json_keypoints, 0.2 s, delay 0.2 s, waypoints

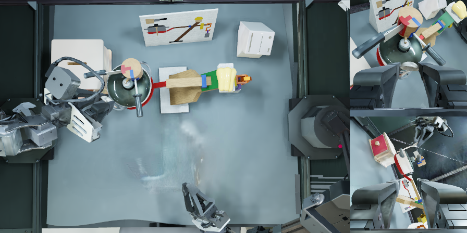R -153 -37 164, 80 59 8, 17 -36 92, 25. L 69 156 240, 40 -60 -70, -58 -75 31, 27. Camera 0 2 848, 5 -1 -100, -1 -100 1
{"right": {"points": [-249.7, -108.0, 154.8, -157.1, -29.3, 143.4, -149.2, -45.6, 184.9]}, "left": {"points": [20.8, 227.9, 323.6, 55.2, 138.7, 247.4, 82.3, 173.7, 233.0]}}

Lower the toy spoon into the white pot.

{"right": {"points": [-249.3, -107.9, 155.9, -156.7, -29.1, 144.1, -148.7, -45.4, 185.9]}, "left": {"points": [20.4, 226.2, 302.0, 56.7, 139.3, 225.0, 80.9, 168.9, 213.3]}}
